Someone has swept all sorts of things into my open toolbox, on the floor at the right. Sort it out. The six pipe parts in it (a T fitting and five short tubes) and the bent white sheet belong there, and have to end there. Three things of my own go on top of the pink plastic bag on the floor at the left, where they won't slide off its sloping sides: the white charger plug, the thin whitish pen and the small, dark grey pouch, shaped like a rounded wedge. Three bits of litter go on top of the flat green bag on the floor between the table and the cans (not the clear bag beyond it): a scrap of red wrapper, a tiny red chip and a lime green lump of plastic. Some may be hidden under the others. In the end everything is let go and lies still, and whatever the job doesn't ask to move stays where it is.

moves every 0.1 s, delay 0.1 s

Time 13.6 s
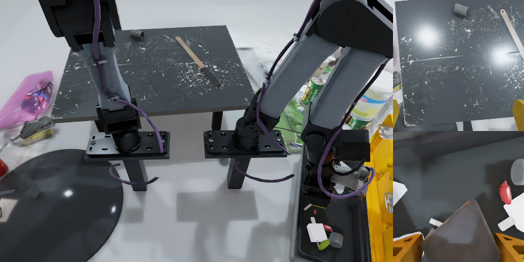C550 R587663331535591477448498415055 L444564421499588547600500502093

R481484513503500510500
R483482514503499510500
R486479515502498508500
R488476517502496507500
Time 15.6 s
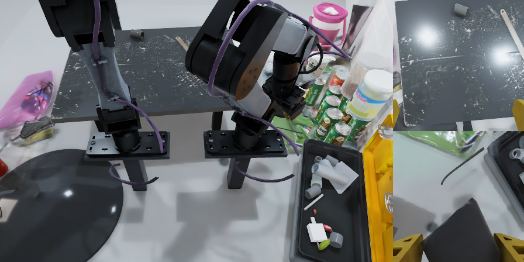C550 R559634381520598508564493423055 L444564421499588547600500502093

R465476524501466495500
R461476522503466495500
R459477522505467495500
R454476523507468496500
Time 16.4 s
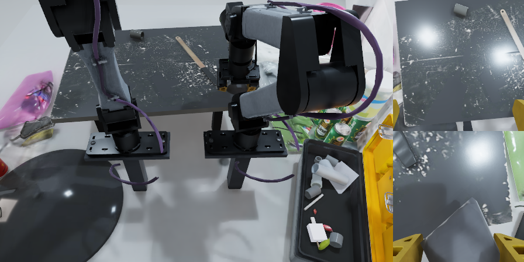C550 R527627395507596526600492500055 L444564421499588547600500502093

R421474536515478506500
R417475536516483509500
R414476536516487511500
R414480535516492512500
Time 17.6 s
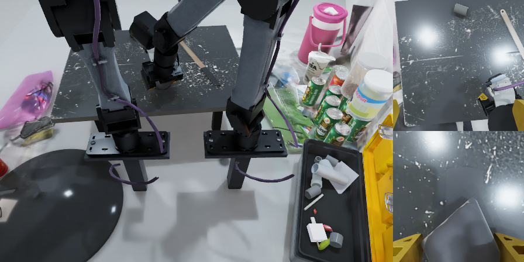C550 R473637409483591537590499543055 L444564421499588547600500502093

R498502504504503501500
R499500503503502501500
R501499501503502500500
hold
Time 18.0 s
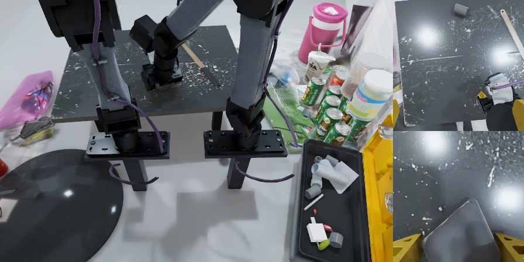C550 R473638410482591539590499543055 L444564421499588547600500502093

hold
hold
R501499500502502500514
R501499500501502500510
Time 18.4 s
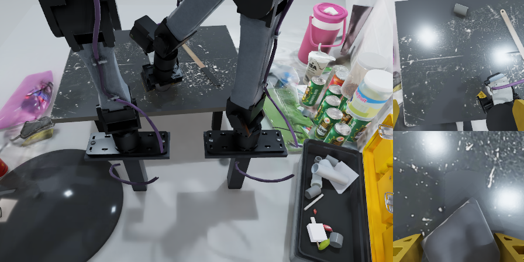C550 R473638410482590539590499543057 L444564421499588547600500502093

R501499500501502500506
hold
hold
hold
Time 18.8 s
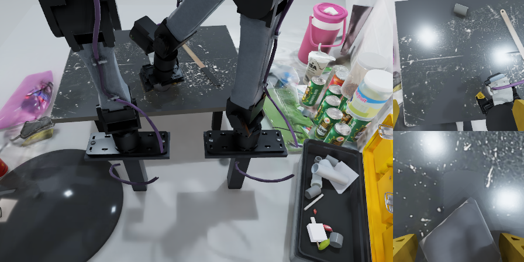C550 R473638410483590540591499542066 L444564421499588547600500502093

R507489495498500497500
R512478491496500494500
R530464486494500491500
R544451484493500491500
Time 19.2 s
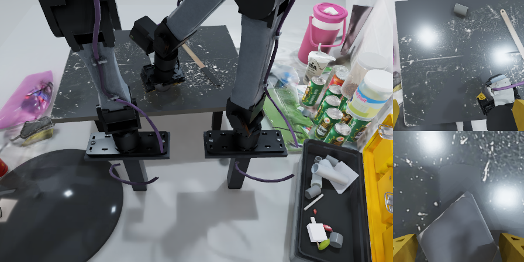C550 R475637409486591538591497542066 L444564421499588547600500502093

R561453483493503492500
R573464480492505491500
R580481473488507490500
R584495466485509490500
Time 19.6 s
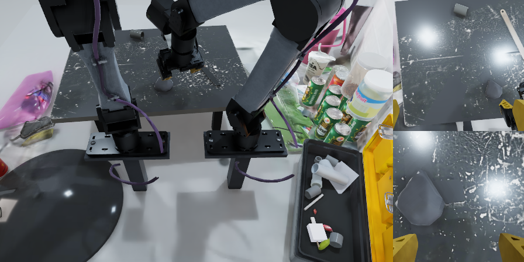C550 R491623407493592538594493535066 L444564421499588547600500502093

R586503461483514491500
R582504460483518494500
R575504462484523497500
R568505463485527499500
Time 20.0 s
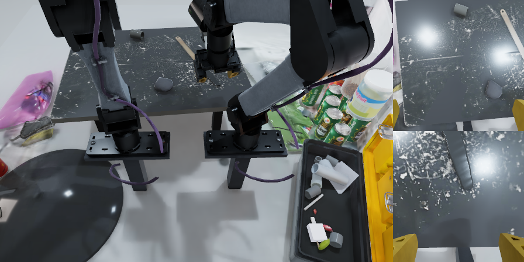C550 R518623401507596529599489512066 L444564421499588547600500502093

R559506464487529502500
R551506465489529503500
R544505467491530505500
R539505468493530506500
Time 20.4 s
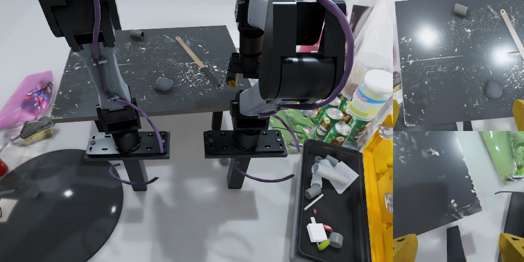C550 R538624394516597517597488478066 L444564421499588547600500502093

R535505468495531507500
R532506468496531507500
R528507467498530507500
R527508467499531506500
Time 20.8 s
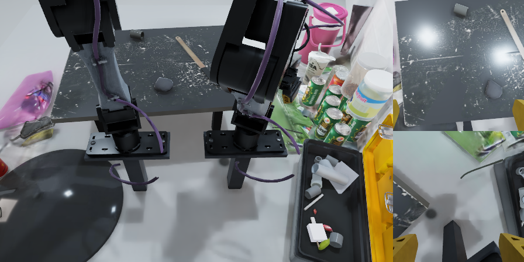C550 R555626384519598505577488437066 L444564421499588547600500502093

R525509465501531505500
R525508466503531503500
R525508464505531500500
R525508464506531498500
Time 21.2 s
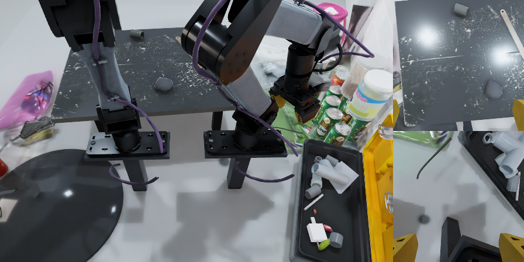C550 R565629370516599495544488411066 L444564421499588547600500502093

R525510459505531495500 L503510497498490498500
R525512456504530493500 L507519493497480497500
R525514450503530490500 L518537486496472497500
R525515445502530488500 L525544481497467498500
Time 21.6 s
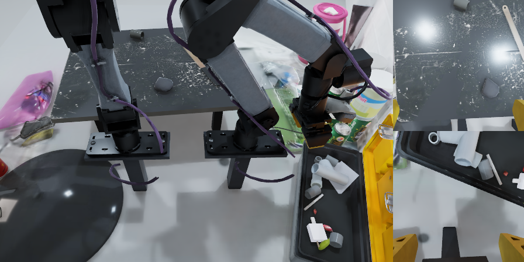C550 R571633354517598489504488401066 L447569420498590543600498510093

R523516441499528485500 L530548479501467500500
R521518438497526484500 L529549481504467501500
R517517444495521485500 L531552485509470502493
R517515450495516486500 L532552488513472503493
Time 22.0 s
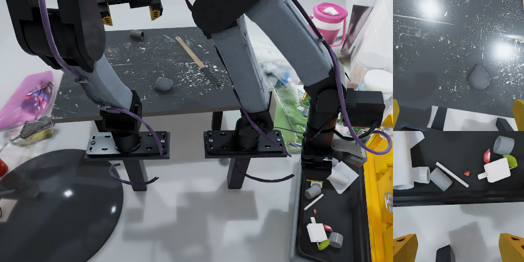C550 R573642334518596480465487407066 L460588411490594534595500530092

R518512458494511487500 L534554491518478502492
R517512462494508488500 L535554494522482501500
R516512467494506489500 L527552500521488500494
R516512470494504489500 L521549506519492498500
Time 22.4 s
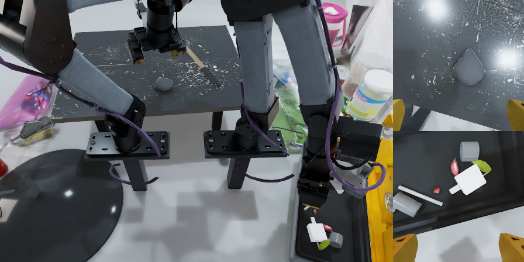C550 R573649322519594473448486416066 L474610402482591538592502538082

R517513474495502490500 L508539515515494499500
R518515477495500491500 L500533518510496500500
R519517481496498492500 L496522519507497501500
R520518484497497493500 L493516517505498502500
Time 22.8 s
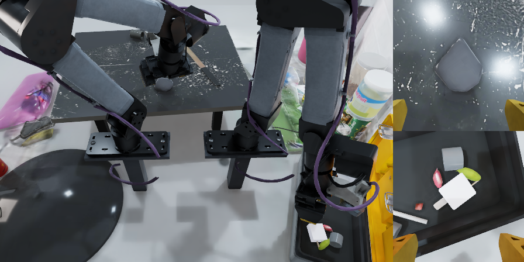C550 R574656316520593469443485419066 L477625403481587545591499541080

R519517486498497494500 L490511512503498503500
R518516487499498494500 L489510506502499504500
R518512487499498494500 L491506503501500505500
R519510486499498494500 L492504501501500505500
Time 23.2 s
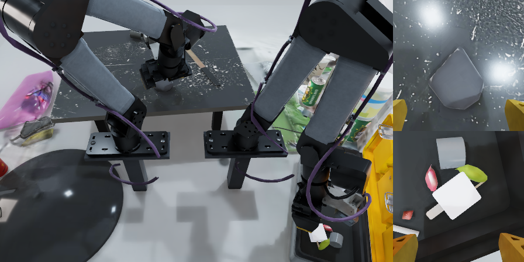C550 R574665315518594470443484419066 L476629406481586546590497544080

R520505487499498494500 L493502501501500505500
R516505490500498495500 L492501501501500504500
R513503493500498496500 L492501500501500505500
R512502494501498497500 L491501500500500505500
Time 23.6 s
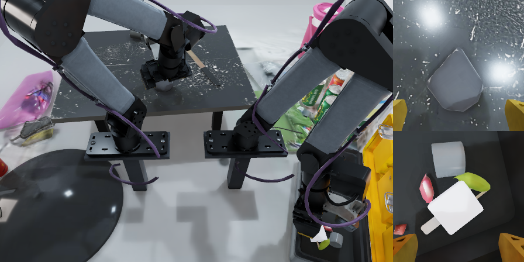C550 R575668313519593469443484419066 L476629407481586547590496543080

R510501496501498497500 L491501499500499505500
R509500496501498497500 L491501499500499505500
R509499497501498497500 L492501499500500505500
R509499497501498497500 L492501499500500505500
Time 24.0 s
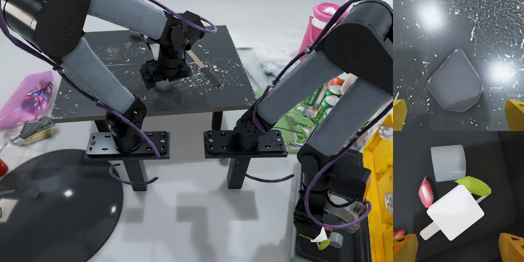C550 R576669312519593468443484419066 L476629407481586547590497543080

R508499497501498497500 L491501499500499505500
R509499497501498497500 L491501499500499505500
R508499497502498497500 L491501499500499505500
R509498497502498497500 L492501499500499505500
R508498497501498497500 L492501499500499505500
R508499497501498497500 L492501499500500504500
R508499497501498497500 L493501499500500504500
R508499498501498497500 L493500499500500504500
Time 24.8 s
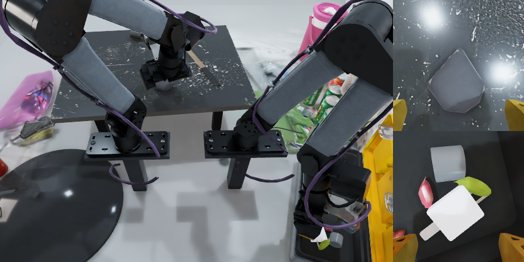C550 R576669312519593468443484419066 L476630407480586547590497543080

R508498497501498497500 L493501499500500504500
R508498498501498497500 L493501499500500504500
R508499498502498497500 L493501499500500504500
R508498498502498497500 L493500499501500504500
R508498497501498497500 L493500499501499504500
R508498498501498498500 L494501499500499503500
R508498498501498497500 L495500499
R508498498502498497500 L495500499
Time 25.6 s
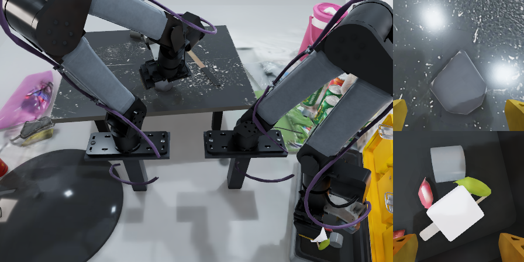C550 R576669312519593468443484419066 L475630407479586547590498543080

R508499498502498497500 L495500499
R508499498502498497500 L495501499
R508498498501498498500 L496501499
R508498498501498498500 L496501498
R508498498501498497500 L496500499
R508499498502498497500 L496500499
R509499498502498497500 L496500499
R509498498502498497500 L496500499
R512499496501498497500 L495501498499494501500
R515500494501498497500 L495502497499488500500
R517503493501498497500 L497502498499483500500
R517504492501498497500 L500499500499480499500
R514505494501498497500 L503494503501479498500
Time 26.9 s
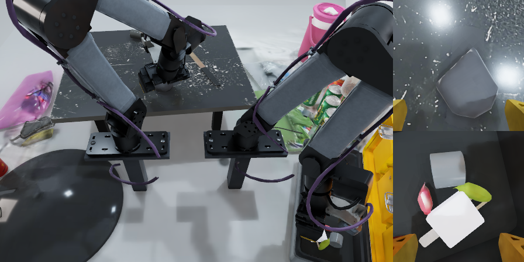C550 R577670311519593468443484419066 L473632406473587542586501552080

R513504494501498496500 L505493504502479498500
R513503494500498496500 L504494502502480499500
R512504495501498496500 L503496501501480500500
R511505495501498496500 L502496501501480501500
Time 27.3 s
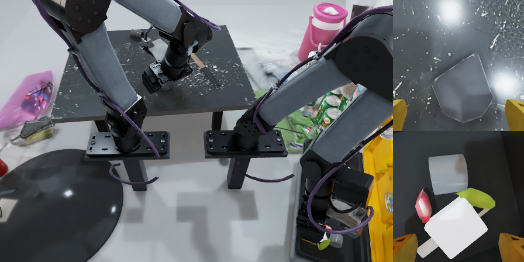C550 R578672310519593468443484419066 L475632407467587537574500567080

R510505495501498497500 L502496501502481502500
R508506497502498498500 L502497502502483502500
R507506498502498498500 L502498501502484502500
R506505499502498498500 L501499502502488502500
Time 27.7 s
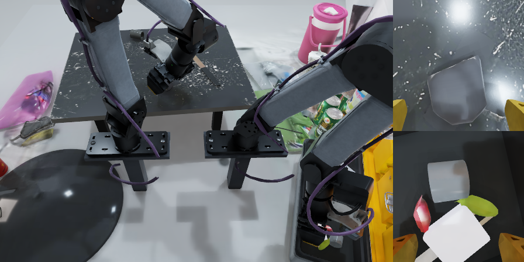C550 R579674309520592468443484419066 L476633408461587531562499579080

R505504499503499498500 L501500503501491502500
R504503500503499499500 L499501503501495502500
R504502500503499499500 L498502504501498502500
R504502500503499499500 L497503504
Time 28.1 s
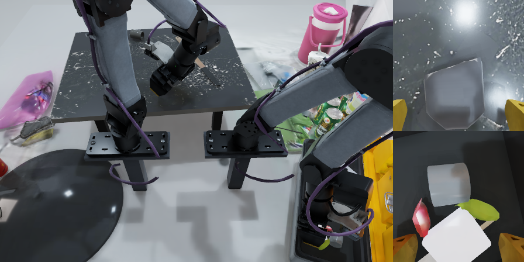C550 R580674309521592467444484419066 L476635409458586529556500583080

R503502500503499499500 L497505505
R504502500503499499500 L495507504
R504502500503499499500 L492509502
R503502500503499499500 L491509499498500503500
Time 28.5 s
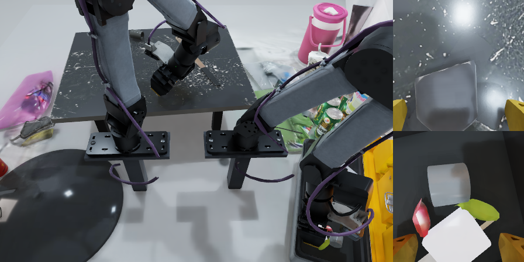C550 R580674309521592467444484419066 L476636411459586530555497584080

R503502500503499499500 L490509498497500503500
R503502500503499499500 L493506498498500503500
R504502500503499499500 L494504497498500503500
R504502500503499499500 L496503496498500503500
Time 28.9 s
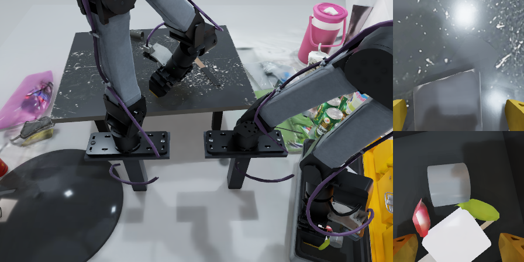C550 R580674309521592467444484419066 L475637411458586529554498584080

R503502501503499499500 L495502496498501503500
R503502501503499499500 L496502496498501503500
R503502501503499499500 L496502497498501503500
R503502501503499499500 L496502497
R503502501503499500500 L496502496498500502500
R503502501 L496502496
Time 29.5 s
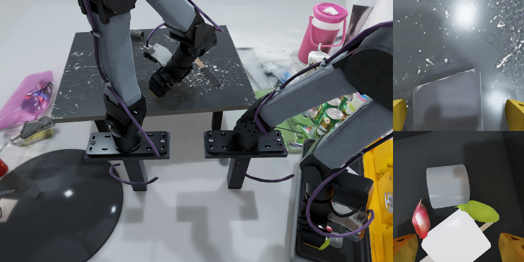C550 R580674309521592468443485419066 L475638411458586529554498584080

R502501502 L496501497
R501501502 L496501497
R501501502 L496501497
R502501501 L496501496
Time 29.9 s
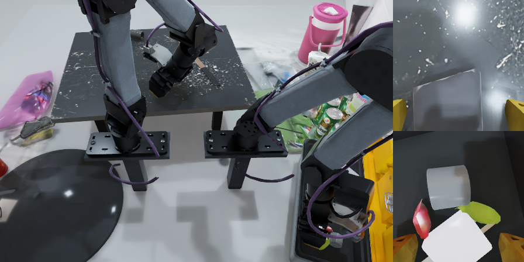C550 R580674309521592468443485419066 L475638411458586529554498584080

R502501501 L496502496
R502501501 L496501496
R502501502 L496501496
R502501501 L496501497
L496501496
L496501496
R501500501501499499495 L496501496499501502495
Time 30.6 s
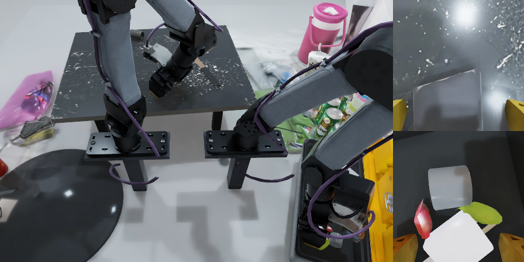C550 R580675309521593469444486419066 L475638411458586529554498584080

R501500500501499499495 L496501496499501502495
R501500500500499500492 L496501497499501502492
R501500501500499500492 L497501497499500502492
R501500501500499500492 L498501497499500502492
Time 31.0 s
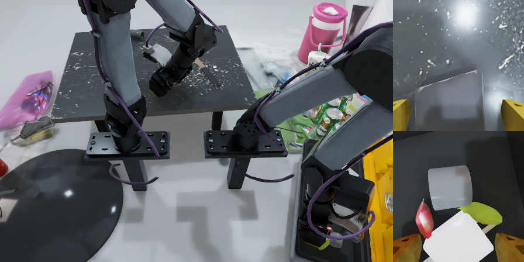C550 R580675309521593470444486419057 L474638411457586529554499584071

R501500501500499500492 L498501497499500502492
R501500501500499500495 L498501497499500502492
R501500501500499500495 L497501498499500502492
R501500500500499500506 L497501498499500502492
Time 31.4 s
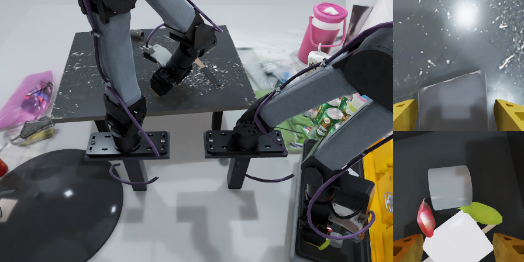C550 R580675309521593470444486419055 L474638411457586529554499584059

L498501498499500501492
L498501497499500501492
L498501498499500501492
L498501498499500501492
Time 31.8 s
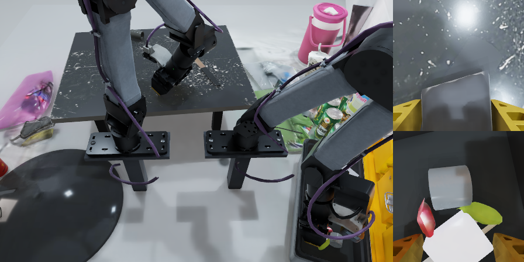C550 R580675309521593470444486418055 L474638411457585529554499584050

L498501497499500501492
L498501497499500501492
L498501497499500501492
L498501497499500501495
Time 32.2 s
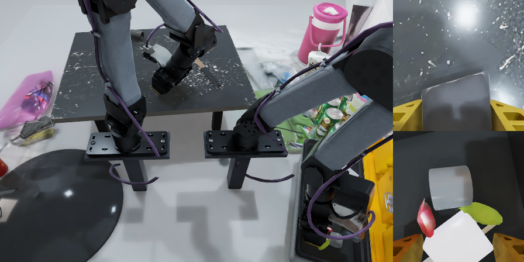C550 R580675309522593470444486418055 L474638411457585529554499584047

L498501498499500501506
L498501498
L498501498
L498501498
L498501498
L498500498
L498501498
L498500498
L498500498
L498501498
L498501498
L498501498
L498500498
L498501498
R496498503501500501500 L497494492497499502500
R493496507502500502500 L496487486495499504500
R488487512503501503500 L494470484495497504500
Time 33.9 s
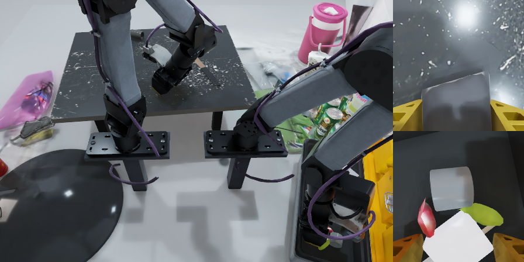C550 R581675309522593470444486418055 L473638410456585528554500584047

R484478516503501504500 L493454486495495502500
R481467518503501504500 L476449499499488497500
R480464518502501504500 L458451509502480494500
R482466523501498504500 L435466512501473494500
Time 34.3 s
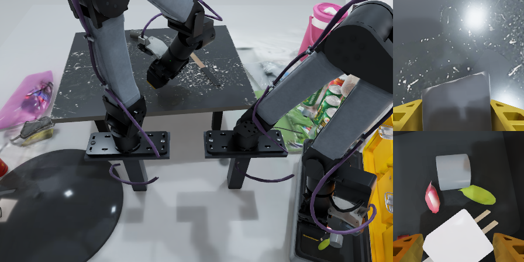C550 R578668312520594472445487418055 L468629408452585522548504588047

R482470530502494506500 L429478513500473494500
R481476539502489508500 L430486516501476494500
R482479542502486509500 L431488521503478494500
R482482545502484509500 L431491528506482494500
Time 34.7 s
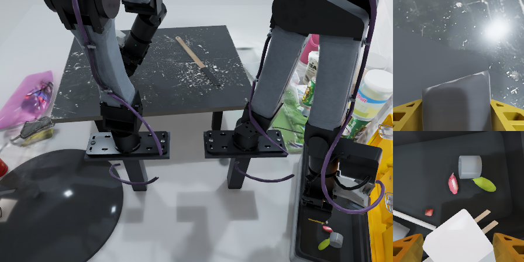C550 R578657319523594474453487412055 L442624409449586502513505599047

R482483545501483510500 L429495532507484495500
R483483548501480510500 L428499534507488496500
R483483550501477510500 L426499536508491498500
R482482553500473510500 L424501538509495499500
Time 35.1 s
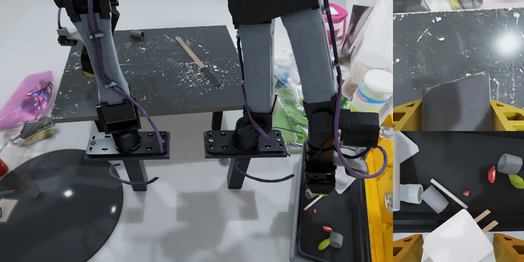C550 R578650335525595482478487403055 L417626412453588489488506599047

R484479555499470509500 L422502538509497500500
R486476554499468506500 L421505539509501501500
R487474552498468504500 L420508541510503502500
R481476547498468502500 L421513541510506503500
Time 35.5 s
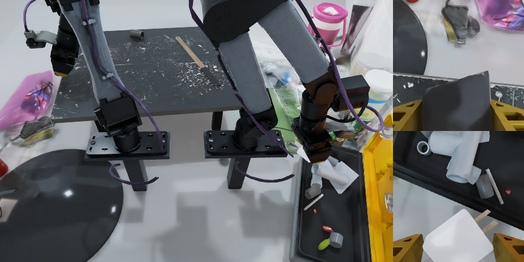C550 R576644354524597493518488402055 L393631417456588485479506598047

R476478545498467501500 L420517541509508504500
R471480539498467500500 L422521541509510505500
R470480536499467500500 L424523542508511506500
R469480532499467499500 L428525541508511506500
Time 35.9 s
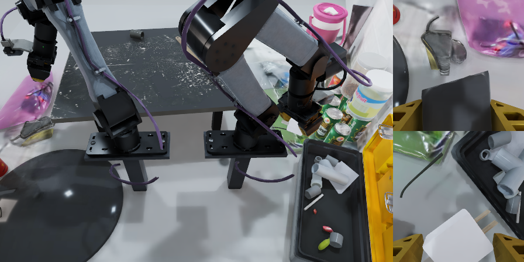C550 R569638371524597503557489418055 L370641422456588485481507598047

R468480530500466499500 L430526540508512507500
R465481528501465498500 L435528538508511507500
R464482526501465497500 L438530536508511507500
R462483525503464497500 L444530534508510507500
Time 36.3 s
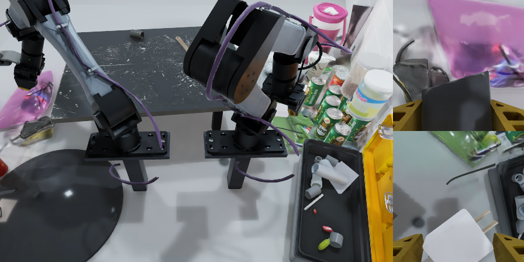C550 R559633382521597512584488447055 L352656428453588488488507599047

R461483524504464497500 L450529532509509507500
R460482523505464498500 L460525528509507507500
R457482524506464498500 L466522527509506507500
R454482524506464499500 L474518525509504507500
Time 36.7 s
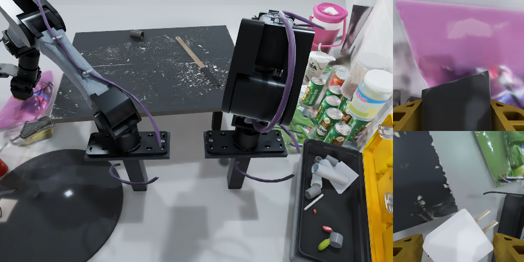C550 R545630390515597522598488487055 L342671431452587490494508600047

R450482525507464500500 L478514524510503506500
R445481526508465502500 L482507521509503506500
R439481528508464503500 L483501520509502505500
R429480531509465504500 L484498520509502505500
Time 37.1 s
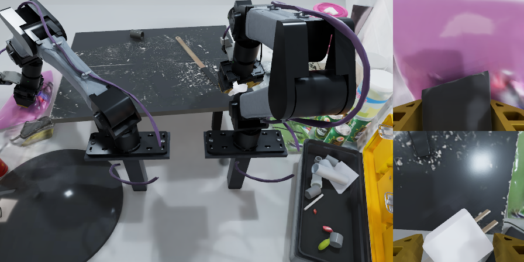C550 R528626396503596527595489529055 L340678432451587491495507600047

R421479534510465506500 L486499518508502504500
R415480534511469508500 L488498516508502504500
R413481533510473509500 L489498516507502503500
R413484530510477510500 L489498516507502503500
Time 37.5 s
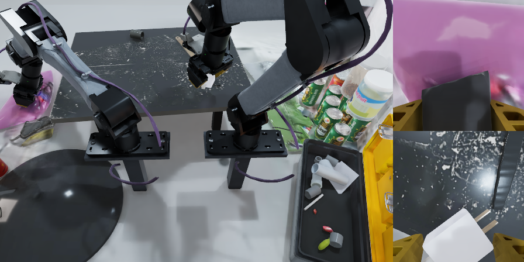C550 R505624402491596525577491563055 L339678433450586492495506600047

R412487529509480511500 L489498515507502503500
R421497526508484511500 L489498515507502503500
R429504524508487511500 L489498515507502503500
R452513518507493509500 L489498515507502503500
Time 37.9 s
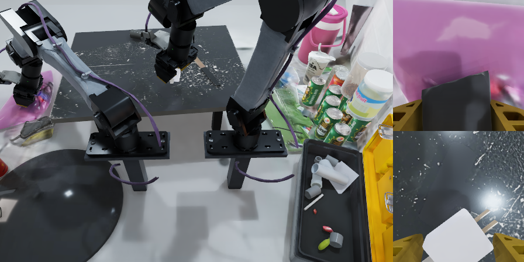C550 R481626408481595523561493579055 L339678433450586492495506600047

R470518514507496507500 L489498515507502503500
R483515510506498506500 L490498514507502503500
R492516505504499504500 L493498511506502502500
R497514500502499502500 L497498507504501501500
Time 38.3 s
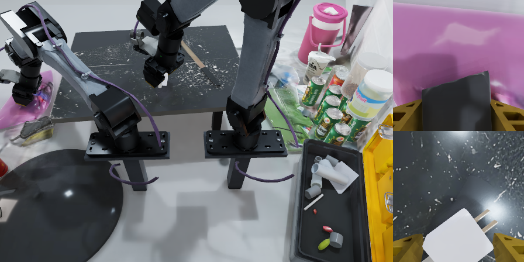C550 R473633411477594524558494581055 L337678435448585496496502600047

R498510499 L499498505
R497505500502499502500 L499498504
R497502501503499502500 L499498503
R497501501502499502500 L499498503
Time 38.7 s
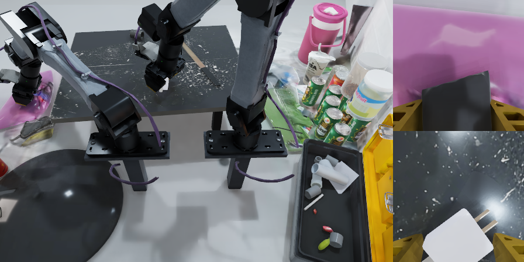C550 R474636411477594524558494581055 L336679436448585498496500600047

R497500501502499502500 L499497503
R497501500502499502500 L499497503
R497501500502499502500 L499497503
R497500500502499502500 L499497503
R498501500 L499497503
R498501500 L499497503
R498501500 L499497503
R498501500 L499497502
R498501500 L499497502
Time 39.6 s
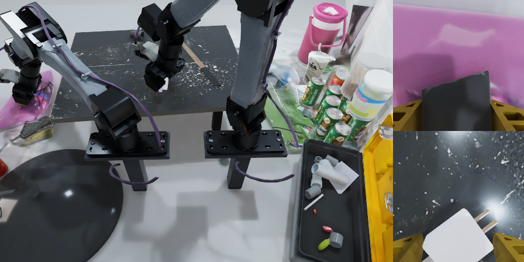C550 R473636411477594524558494581055 L336679436448585498497500600047

R498500500 L499498501
R498499500 L499497501
R498498500 L499498500
R498499499 L500498500
